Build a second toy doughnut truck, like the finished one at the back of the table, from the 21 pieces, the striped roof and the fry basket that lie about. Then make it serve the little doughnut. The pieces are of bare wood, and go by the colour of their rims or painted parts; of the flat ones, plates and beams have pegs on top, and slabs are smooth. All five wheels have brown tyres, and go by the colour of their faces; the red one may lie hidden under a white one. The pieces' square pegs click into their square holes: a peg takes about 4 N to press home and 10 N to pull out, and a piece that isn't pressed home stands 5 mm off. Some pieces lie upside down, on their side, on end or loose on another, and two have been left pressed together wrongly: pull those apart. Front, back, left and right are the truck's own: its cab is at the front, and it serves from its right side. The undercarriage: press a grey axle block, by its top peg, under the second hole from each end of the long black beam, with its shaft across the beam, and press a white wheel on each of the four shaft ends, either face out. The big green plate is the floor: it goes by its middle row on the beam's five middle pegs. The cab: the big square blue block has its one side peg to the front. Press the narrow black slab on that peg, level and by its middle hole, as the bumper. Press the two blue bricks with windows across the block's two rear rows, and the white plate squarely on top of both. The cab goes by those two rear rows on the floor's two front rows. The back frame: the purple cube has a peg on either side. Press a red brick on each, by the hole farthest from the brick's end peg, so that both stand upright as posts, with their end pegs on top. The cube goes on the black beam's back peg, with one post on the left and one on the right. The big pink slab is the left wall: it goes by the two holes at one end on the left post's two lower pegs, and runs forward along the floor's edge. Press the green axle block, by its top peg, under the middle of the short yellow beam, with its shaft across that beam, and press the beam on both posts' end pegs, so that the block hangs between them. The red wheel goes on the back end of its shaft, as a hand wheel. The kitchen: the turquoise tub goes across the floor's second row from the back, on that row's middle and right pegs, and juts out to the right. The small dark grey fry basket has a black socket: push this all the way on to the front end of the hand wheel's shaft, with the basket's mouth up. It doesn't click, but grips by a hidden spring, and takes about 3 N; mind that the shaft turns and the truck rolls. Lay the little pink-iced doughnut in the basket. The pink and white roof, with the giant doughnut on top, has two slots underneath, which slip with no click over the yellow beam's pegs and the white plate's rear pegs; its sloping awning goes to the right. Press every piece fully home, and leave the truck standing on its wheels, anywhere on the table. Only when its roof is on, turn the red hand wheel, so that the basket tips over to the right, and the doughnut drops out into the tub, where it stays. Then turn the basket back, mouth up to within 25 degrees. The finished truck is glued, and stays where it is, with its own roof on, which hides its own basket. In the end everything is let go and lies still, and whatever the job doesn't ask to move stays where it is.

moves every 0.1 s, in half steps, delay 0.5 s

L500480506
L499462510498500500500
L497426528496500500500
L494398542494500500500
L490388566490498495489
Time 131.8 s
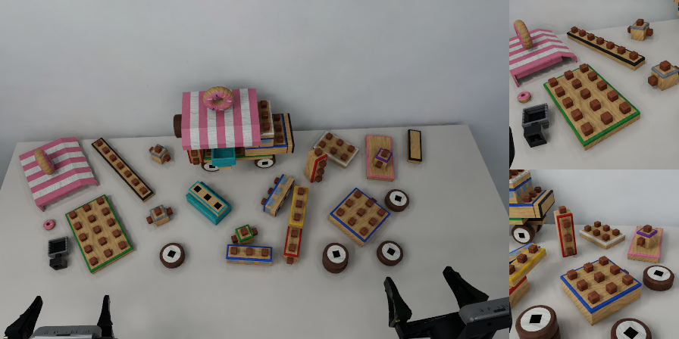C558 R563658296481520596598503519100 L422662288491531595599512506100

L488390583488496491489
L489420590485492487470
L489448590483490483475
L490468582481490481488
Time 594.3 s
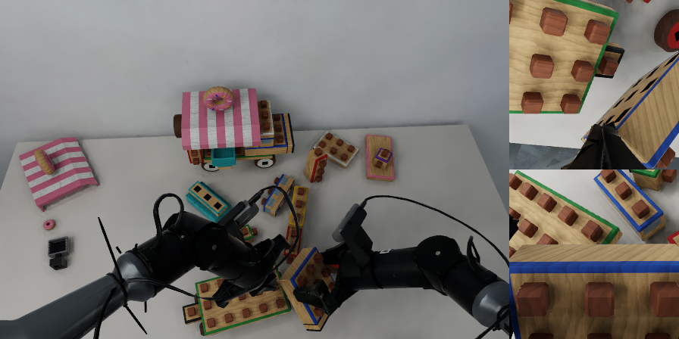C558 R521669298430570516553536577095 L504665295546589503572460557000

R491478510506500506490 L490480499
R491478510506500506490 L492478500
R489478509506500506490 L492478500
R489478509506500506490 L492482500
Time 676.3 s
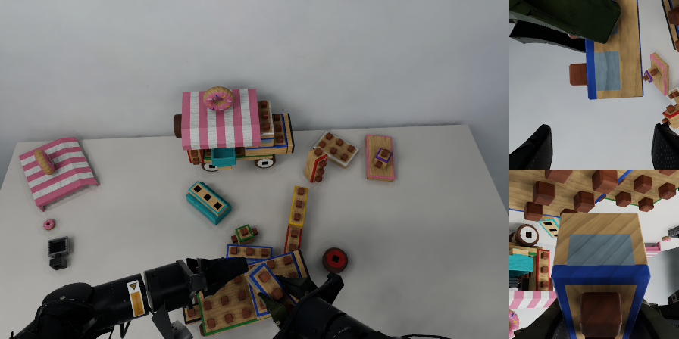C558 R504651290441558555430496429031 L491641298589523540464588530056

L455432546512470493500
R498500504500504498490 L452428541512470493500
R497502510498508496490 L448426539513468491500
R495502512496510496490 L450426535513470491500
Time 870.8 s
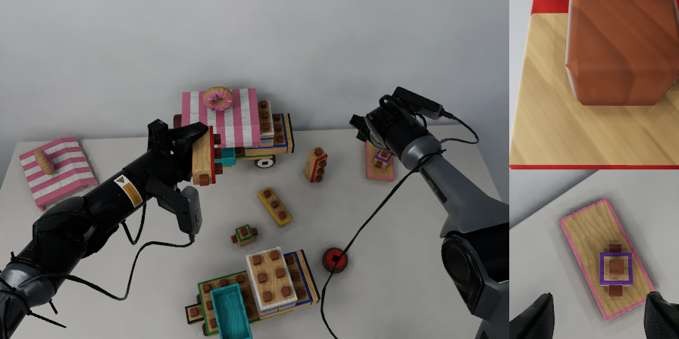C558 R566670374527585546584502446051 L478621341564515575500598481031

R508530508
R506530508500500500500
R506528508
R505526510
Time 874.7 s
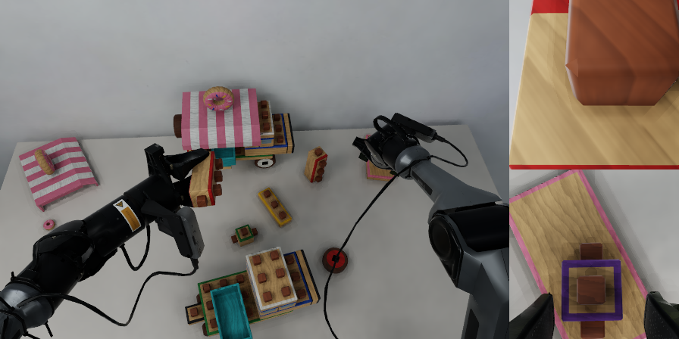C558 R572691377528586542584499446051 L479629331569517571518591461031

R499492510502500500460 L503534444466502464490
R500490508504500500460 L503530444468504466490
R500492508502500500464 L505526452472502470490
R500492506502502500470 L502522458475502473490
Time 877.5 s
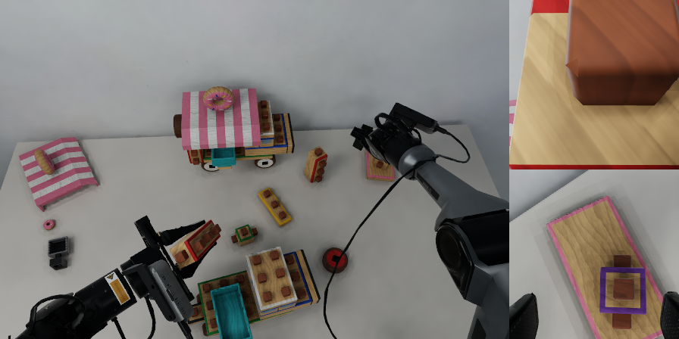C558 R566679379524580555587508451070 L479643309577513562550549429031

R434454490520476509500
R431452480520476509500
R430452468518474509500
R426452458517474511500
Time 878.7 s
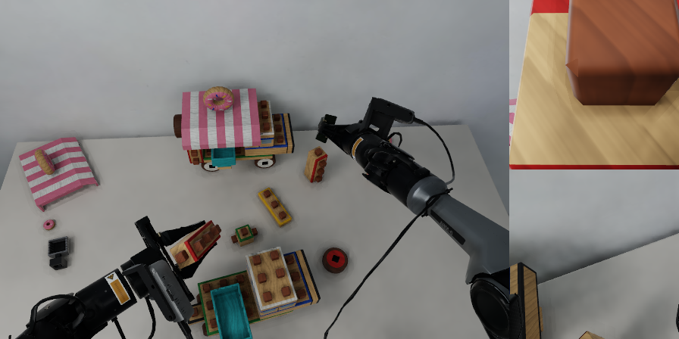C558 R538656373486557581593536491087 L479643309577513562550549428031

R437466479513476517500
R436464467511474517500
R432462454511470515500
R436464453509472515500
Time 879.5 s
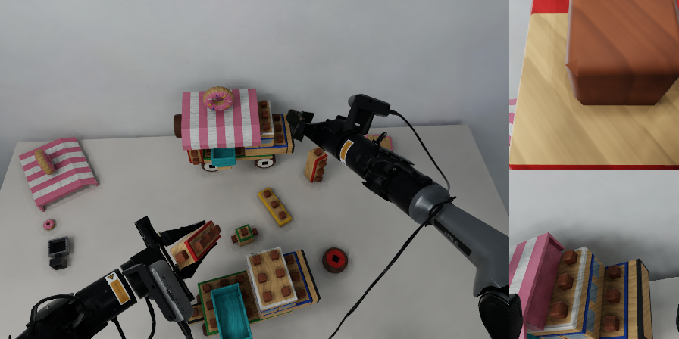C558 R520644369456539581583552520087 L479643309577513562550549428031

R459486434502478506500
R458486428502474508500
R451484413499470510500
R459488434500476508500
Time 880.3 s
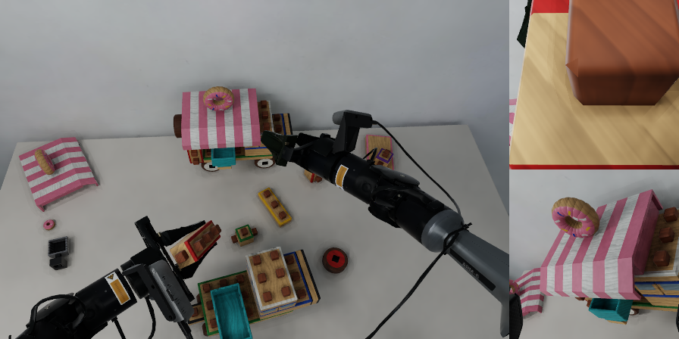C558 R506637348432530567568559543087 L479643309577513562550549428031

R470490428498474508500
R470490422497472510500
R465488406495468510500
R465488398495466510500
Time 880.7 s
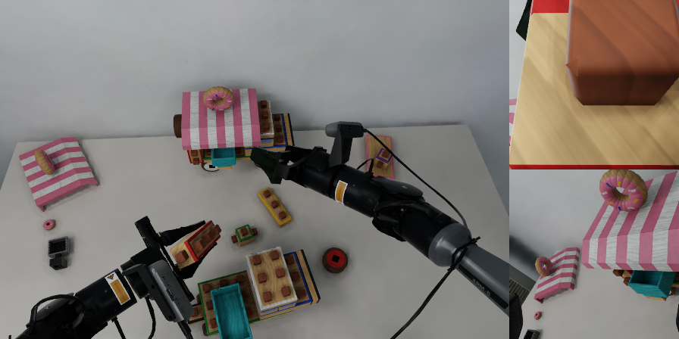C558 R501634339424527559561561551087 L479643309577513562550549428031

R469488396495466512500
R473490400495466510500
R482494427496476508500
R486496433496478506500
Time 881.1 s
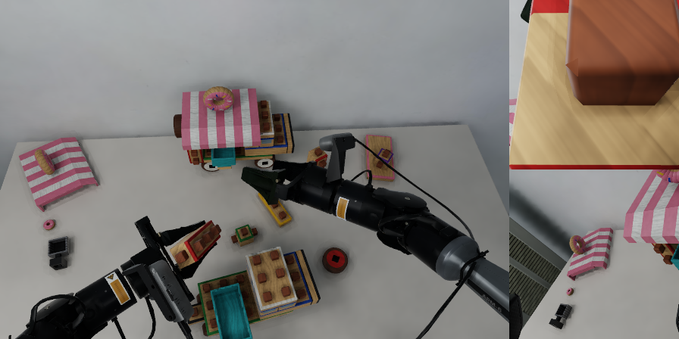C558 R497632328416523548551564558087 L479643309577513562550549428031

R489498439496480506500
R489498439494480506500
R491498443496482504500
R492498456496486504500
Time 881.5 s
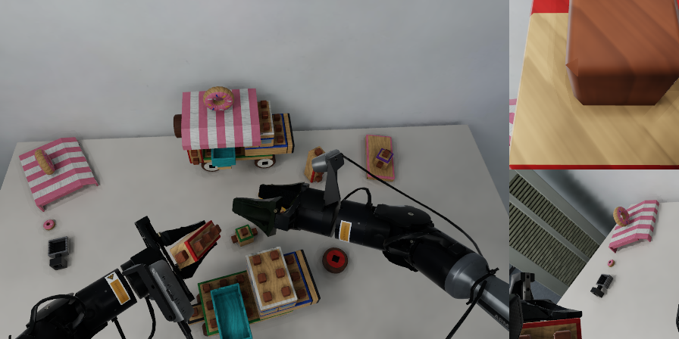C558 R494630314408520533537568564087 L479643309577513562550549428031

R490500463498488502500
R486500469496490502500
R484502471496492502500
R485502473498492504500
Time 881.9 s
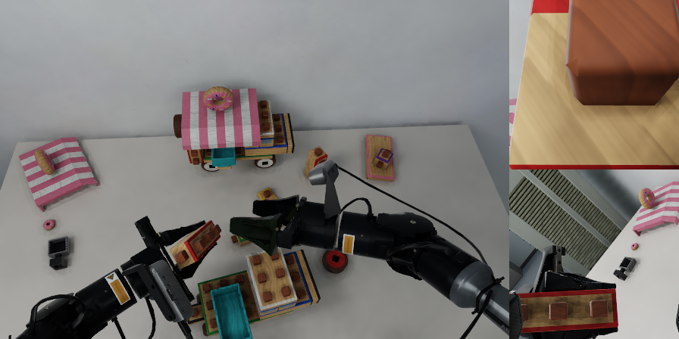C558 R493629307405518525530570565087 L479643309577513562550549428031

R483502479498494502500
R483504487
R486504491
R490504497
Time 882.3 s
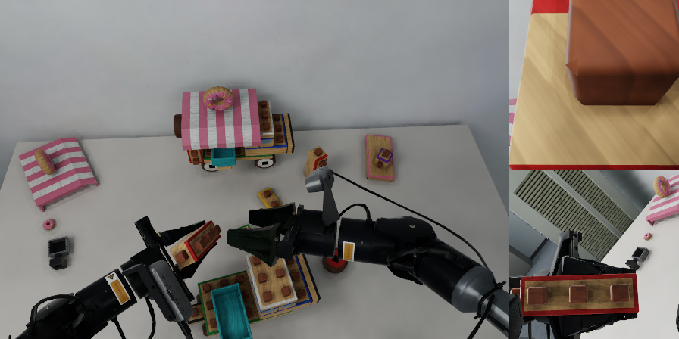C558 R491629303404518520527570566087 L479643309577513562550549428031

R494502500
R494502500
R496502502
R496502502
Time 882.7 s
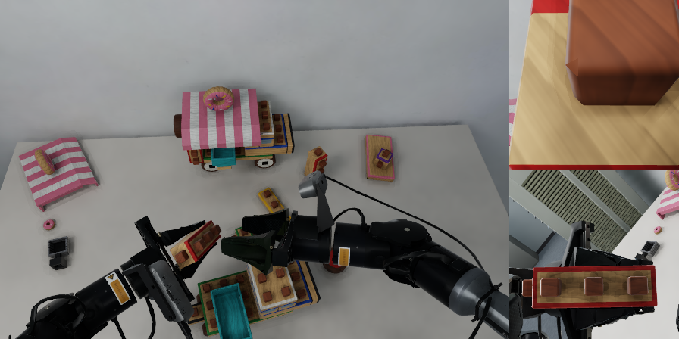C558 R489629301403518518525571566087 L479643309577513562550549428031

R496502502
R496502502
R496502502
R496502502
R496502502
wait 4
R494500500
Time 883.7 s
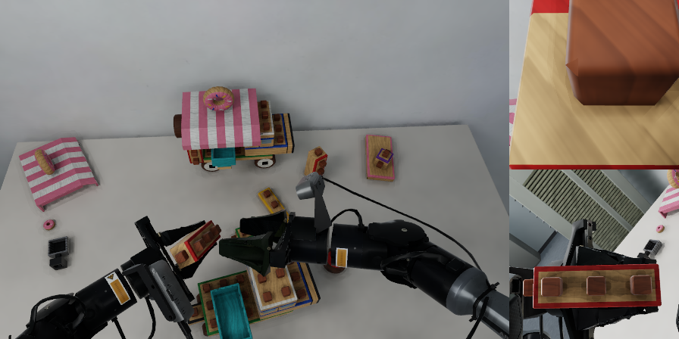C558 R489630301403517518525571566087 L479643309577513562550549428031

R490500501
R480502503
R474502503
R480502503
R482502503
R484502503
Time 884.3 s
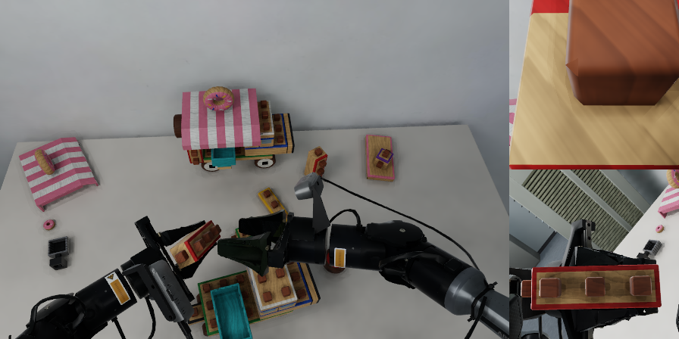C558 R487630301403518518525571566087 L479643309577513562550549428031

R482502503
R488500503
R488500503
R486500503
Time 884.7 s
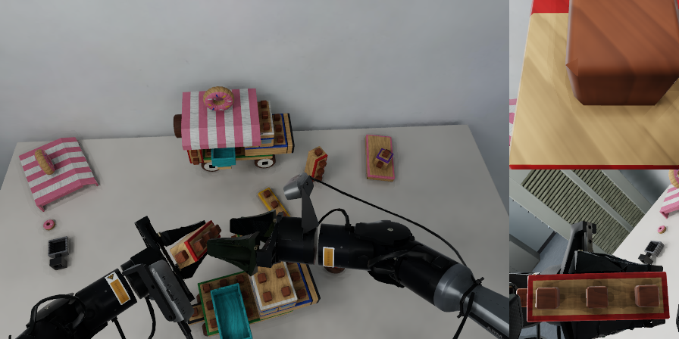C558 R484630301403518518525571566087 L479643309577513562550549428031

R488500501
R492500502
R494498502
R496498502
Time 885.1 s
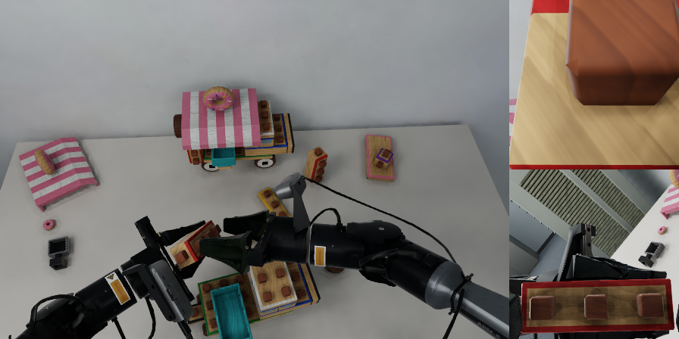C558 R482631302403518518525571566087 L479643309577513562550549428031

hold
R498498500500500502460
R498498500500500502460
R500500500500500500460
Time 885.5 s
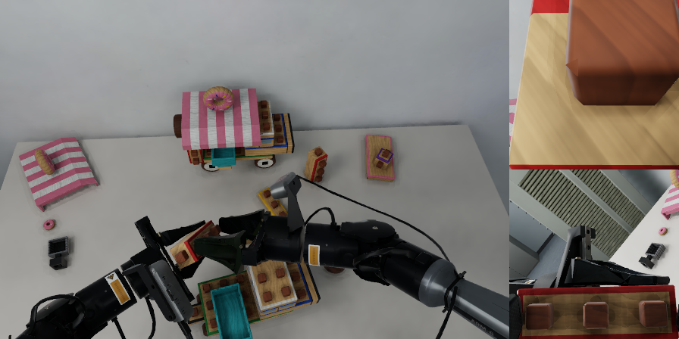C558 R480631302403518518525571566087 L479643309577513562550549428031

R500500500500500500460
R500500500500500500460
hold
hold
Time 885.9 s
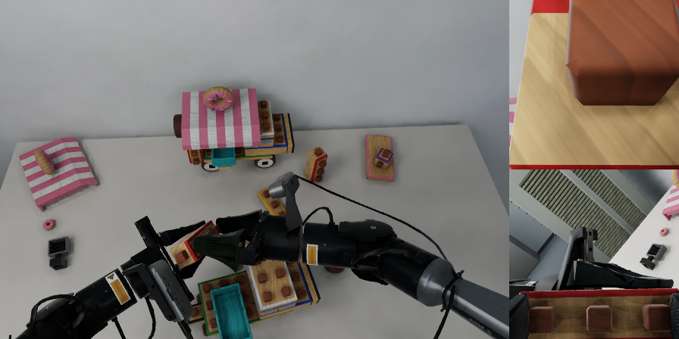C558 R480631302403517518525571566077 L479643309577513562550549428031

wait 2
L500500500502500500515
L500500500502500500515
L500500500502500500513
hold
L498504500
L498506500
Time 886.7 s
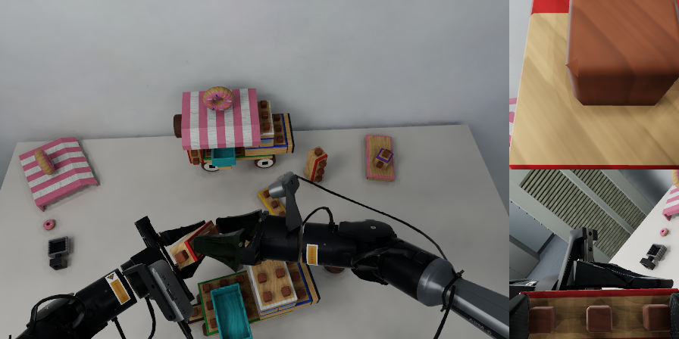C558 R480631302403518518525571566077 L479643309577513562550549428032

L498506502
L498506500
L498506500
L498506500
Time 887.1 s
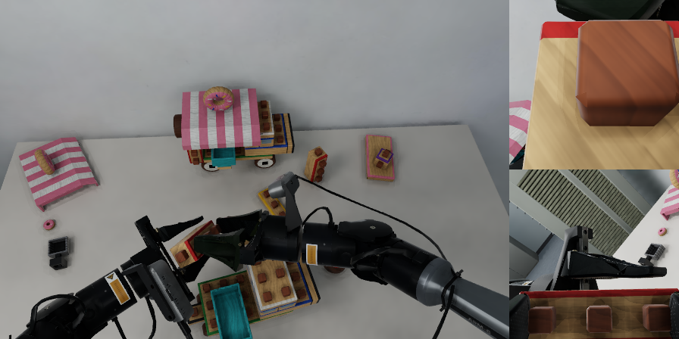C558 R480632302403518518525571565077 L480643309577512562550549429045

L498506502
L492506496
L486504491
L479502483
L471496476
L471496476
L473496477
L479498483498500502500
L485498485
L482502491502494506500
L478504495505488510500
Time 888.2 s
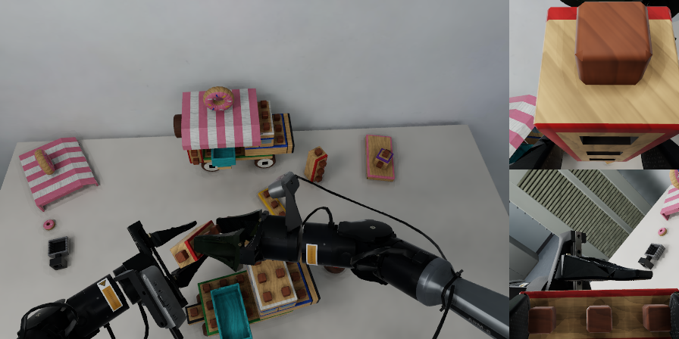C558 R480632302403518518525571565077 L475642306577512562550549429045

L462506498509478519500
L448508503511468525500
L434506504512462529500
L428506504512458529500
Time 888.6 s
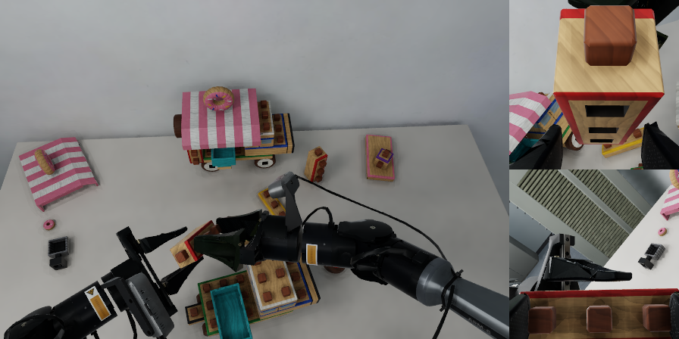C558 R480632302403518518525571565077 L473642304577512562550548428045

L421496508513456525500
L417488510513456521500
R495500518504506498490 L417470516515456517500
R490502536508512496490 L417456518515456513500
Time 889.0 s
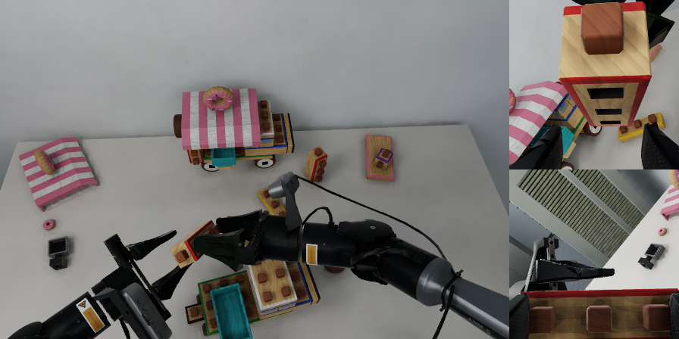C558 R480632302403518518525571565077 L467641303568515572554558438045

R492504538508512494490 L433464516512464509500
R491516556509518490490 L439446519514468505500
R490524570511522487490 L445432519516472501500
R490526578513526485490 L445420519518472501500
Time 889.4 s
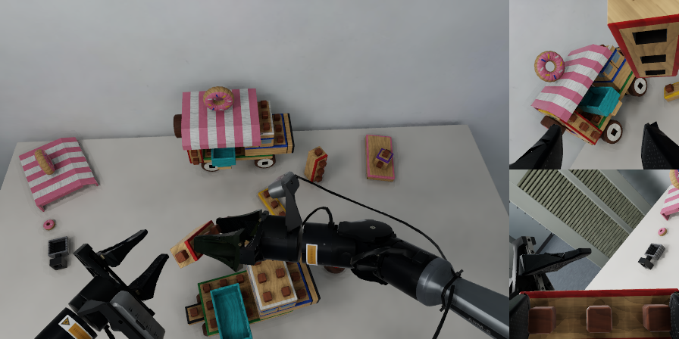C558 R480631303403518518525571566077 L456638304549514586558569456045

R490530584513528483490 L461412524518480499500
R489532586513528479490 L479408527516490497500
R490532582513526479490 L492412530514496495500
R484534581515524477490 L512432531510508495500
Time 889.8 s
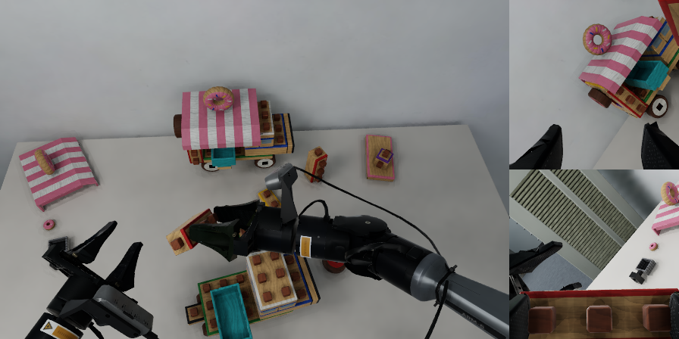C558 R477631309405518526531567568077 L448632306534509593562572470045

R476536583517522477490 L530448530508516496500
R472536581515522477490 L539458528508522494500
R488550573510524470490 L539464524506522496500
R504566568504526464490 L539466522506522496500
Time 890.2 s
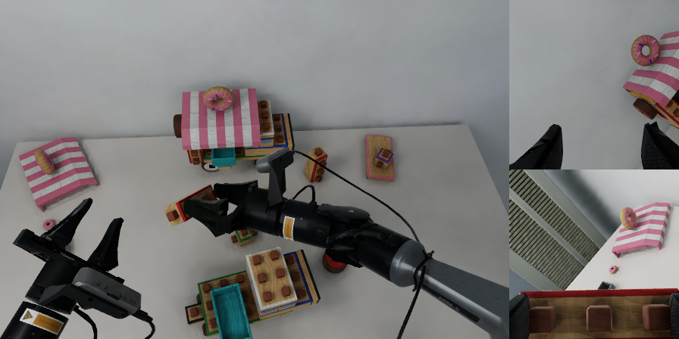C558 R475635323412524542547557567077 L444617310529499596566573481045

R531576556496528460490 L529470520506518496500
R548582547490528457490 L521478515504514498500
R560582535486528457490 L509486511504506500500
R565578529486528457490 L502490508
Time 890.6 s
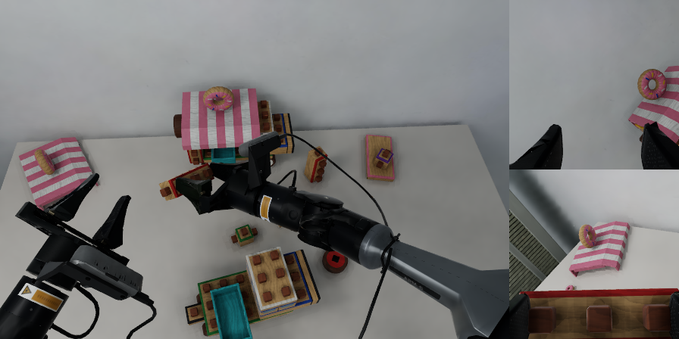C558 R470639334419529552559547566077 L451611314540495592565572475045

R545580524486520455490 L496494506
R525582523488514453490 L494492506
R497588512486502453490 L494492506
R482594501482496455490 L494492506
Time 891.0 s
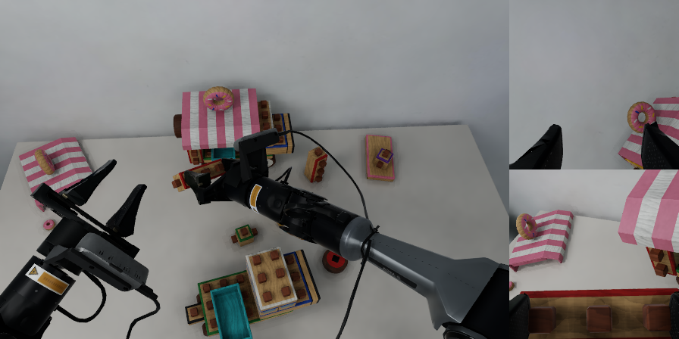C558 R477651342438548562578533553077 L456608316549492587564571471045

R486572497488494465490 L496492506
R495570486484494465490 L496494506
R501572478480492463490 L494494506
R503580474478492463490 L494494506
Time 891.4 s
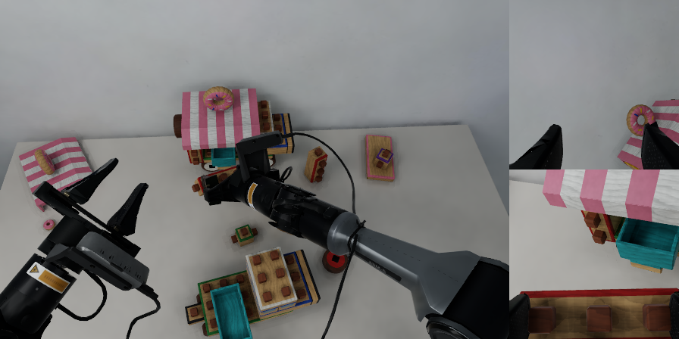C558 R480662345453563562587520546077 L456608316549492587564571471045

R508586470478492465490 L494494506
R509578478485494475490 L494494506
R511566487491496483490 L496494506
R508548494497498490490 L496494506
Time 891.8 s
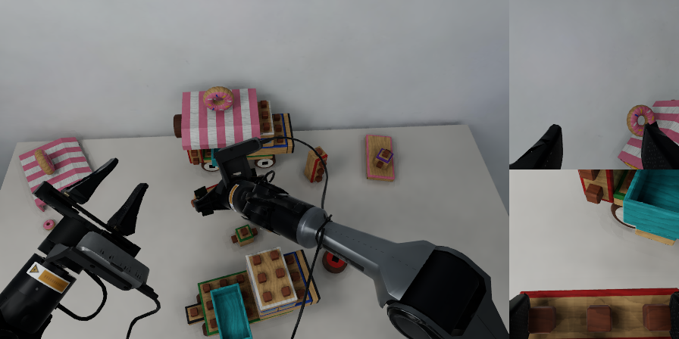C558 R476673344463575554587508548077 L456608316549492587564571471045

R508536496498500494490 L494494506
R508530498 L494494506
R506526498 L494494506
R508522498 L494494506
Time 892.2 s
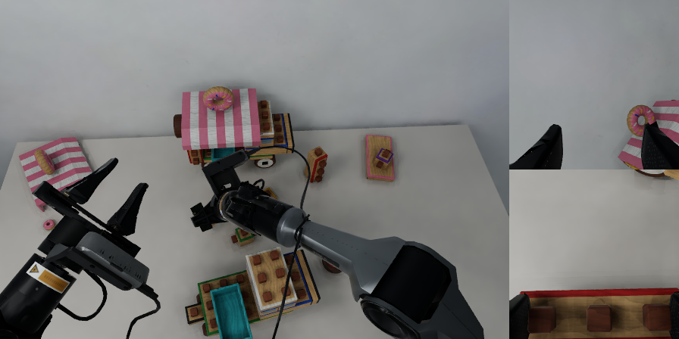C558 R476684340471584545586502551077 L456608316549492587564571471045

R508518498 L496494506
R508516498 L496494506
R508514500 L496496506
R508514498500500496515 L494496506
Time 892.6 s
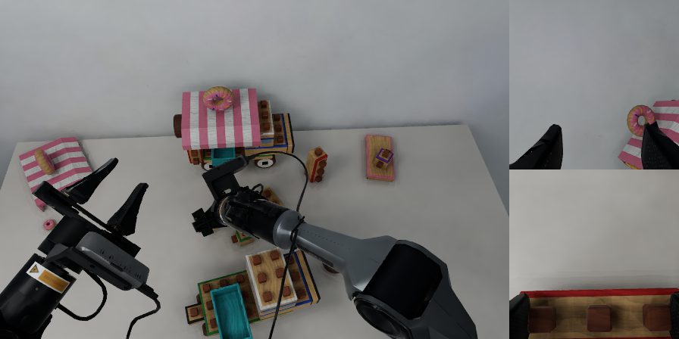C558 R476688339472585545586501551077 L456608316549492587564571471045

R508514498498498496515 L494496506
R508514498498500496513 L494496504
R508514498 L496496504
R510514501 L496496504
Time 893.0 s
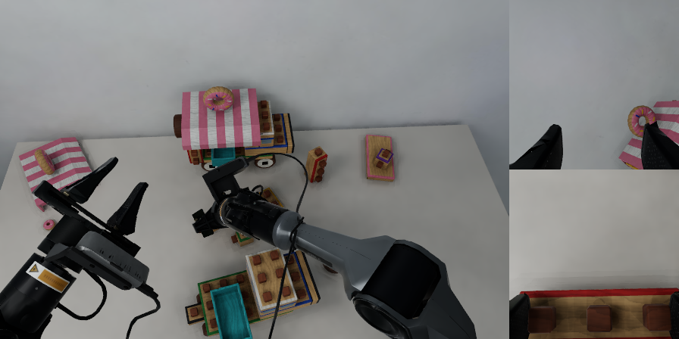C558 R476688339472585545586502551077 L456608316549492587564571471045

R510514501 L496496504
R510514501 L496496504
R510514501 L496496504
R510512501 L496498504
